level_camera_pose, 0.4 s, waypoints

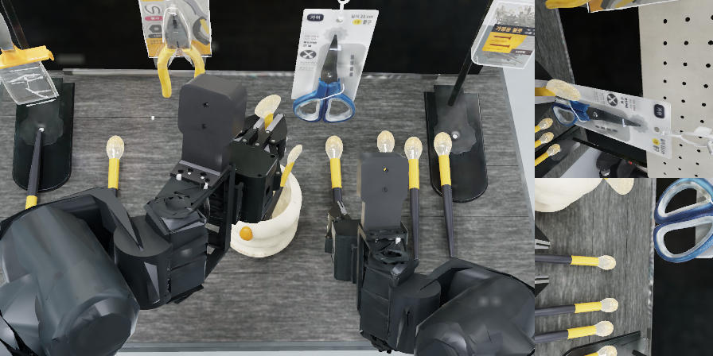R 130 802 373, -4 68 73, 100 1 4, 25. L 19 636 394, 39 41 82, 92 -11 -38, 7. Camera 875, 2 88 47, 100 -3 0
R532701343496568573600501504025 L505659349539541582592489462007

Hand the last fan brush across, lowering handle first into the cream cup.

R530703346498571570600500502026 L503660349536539585593494463000
